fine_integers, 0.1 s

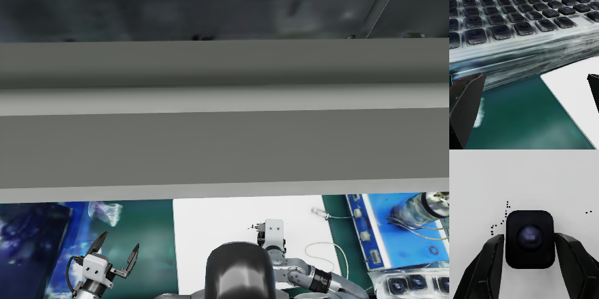R 209 -107 29, 65 -4 -76, -5 -100 1, 40. L 156 288 195, 91 -33 -25, -34 -94 1, 82. Camera 43 46 1050, 39 -1 -92, 1 -100 2
20948,-10696,2923,29213,-772,10856,4041,15597,28811,19467,22956,-3919,17684,8176

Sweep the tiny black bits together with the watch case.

19878,-11675,3354,29323,-399,11042,3566,15601,28798,19487,22948,-3933,17686,8180
